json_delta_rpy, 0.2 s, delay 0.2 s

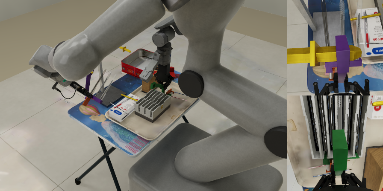R 216 -61 86, 1 -6 -100, 100 8 0, 10. L 406 229 117, 1 -57 -82, -100 -2 0, 10. Camera -432 811 860, 53 -60 -61, -75 -66 0

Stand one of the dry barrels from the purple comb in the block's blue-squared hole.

{"right": {"position": {"x": 0.3, "y": -2.3, "z": 18.2}, "rotation": {"roll": 2.7, "pitch": 0.0, "yaw": 0.2}, "grip": 0.00}, "left": {"position": {"x": -19.6, "y": 1.9, "z": 1.0}, "grip": 0.00}}
